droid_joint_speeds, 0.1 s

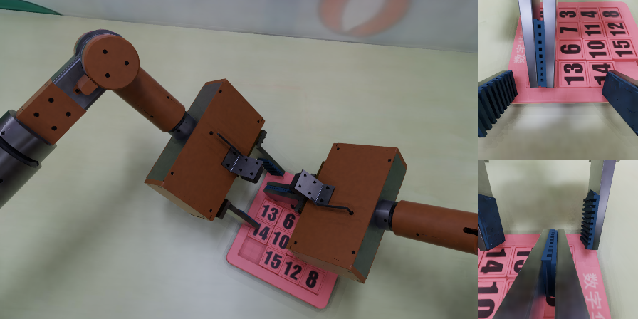R joints 97 -107 -83 -92 30 78 -72, 399 -22 31, 36 68 -63, 88 -47 0, 0. L joints -116 -93 133 -80 -58 86 70, 396 -1 26, -32 -63 -71, -89 45 0, 79. Camera 242 41 556, 37 -2 -93, -1 -100 1

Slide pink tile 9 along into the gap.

[-0.07, 0.03, 0.00, 0.04, 0.05, -0.05, -0.07, 1.00, 0.00, 0.00, 0.00, 0.00, 0.00, 0.00, 0.00, 0.10]
